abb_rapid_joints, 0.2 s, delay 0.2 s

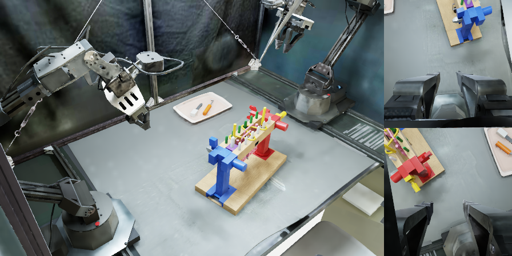R joints -6 -37 14 -1 90 18, 24 -244 336, 6 36 -93, 92 -38 -9, 36. L joints -6 -50 28 0 85 -1, -13 295 304, -4 -46 -89, -100 10 -1, 23. Camera -573 586 755, 63 -49 -60, -62 -79 0
T_ROB_R: MoveAbsJ [-5.9,-37.2,14.5,-1.4,89.8,18.0], vmax, fine, tool0;
T_ROB_R: g_MoveTo 35.8;
T_ROB_L: MoveAbsJ [-5.9,-50.3,27.6,0.3,85.2,-1.0], vmax, fine, tool0;
T_ROB_L: g_MoveTo 22.7;

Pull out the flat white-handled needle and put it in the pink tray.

T_ROB_R: MoveAbsJ [-5.3,-36.2,14.0,-1.0,89.7,17.7], vmax, fine, tool0;
T_ROB_R: g_MoveTo 35.6;
T_ROB_L: g_MoveTo 23.0;
